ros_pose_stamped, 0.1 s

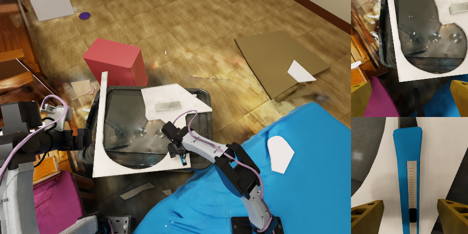R 327 -8 -2, 11 2 -99, 30 -95 1, 63. L 274 355 328, 48 0 -88, 0 -100 0, 94. Camera 49 7 878, 47 1 -88, 0 -100 -1
right_pose: {position: {x: 0.3266, y: -0.0078, z: -0.0016}, orientation: {x: -0.987, y: -0.152, z: -0.054, w: 0.002}}
right_gripper: {position: 0.0630}
left_pose: {position: {x: 0.2745, y: 0.3553, z: 0.3277}, orientation: {x: 0.969, y: 0.000, z: 0.248, w: 0.001}}
left_gripper: {position: 0.0944}

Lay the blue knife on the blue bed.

right_pose: {position: {x: 0.3275, y: -0.0074, z: -0.0082}, orientation: {x: -0.987, y: -0.149, z: -0.063, w: 0.004}}
right_gripper: {position: 0.0536}
